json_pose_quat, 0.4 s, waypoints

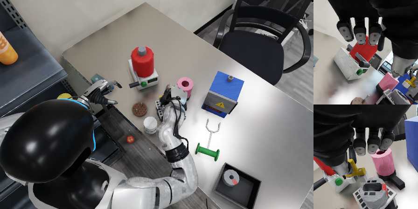R 349 -108 144, 16 70 -70, -97 24 2, 11, tips 15 -91 134, 14 -116 132, 15 -88 86, 26 -92 78, 38 -100 70. L 308 57 142, 17 -86 -48, 97 6 25, 50, tips 1 72 132, 2 141 132, 11 95 81, 26 99 78, 41 102 69. Camera 1 -184 781, 43 13 -89, 28 -96 0
{"right": {"position": [0.349, -0.108, 0.144], "rotation": [0.300, -0.566, 0.727, 0.245], "gripper": 0.011, "thumb": [0.015, -0.091, 0.134], "index": [0.014, -0.116, 0.132], "middle": [0.015, -0.088, 0.086], "ring": [0.026, -0.092, 0.078], "little": [0.038, -0.100, 0.070]}, "left": {"position": [0.308, 0.057, 0.142], "rotation": [0.436, 0.634, 0.582, -0.264], "gripper": 0.050, "thumb": [0.001, 0.072, 0.132], "index": [0.002, 0.141, 0.132], "middle": [0.011, 0.095, 0.081], "ring": [0.026, 0.099, 0.078], "little": [0.041, 0.102, 0.069]}}

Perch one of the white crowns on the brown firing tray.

{"right": {"position": [0.338, -0.063, 0.169], "rotation": [0.282, -0.616, 0.687, 0.264], "gripper": 0.000}, "left": {"position": [0.325, 0.026, 0.136], "rotation": [0.394, 0.615, 0.588, -0.347], "gripper": 0.034, "thumb": [0.003, 0.079, 0.131], "index": [0.004, 0.132, 0.131]}}
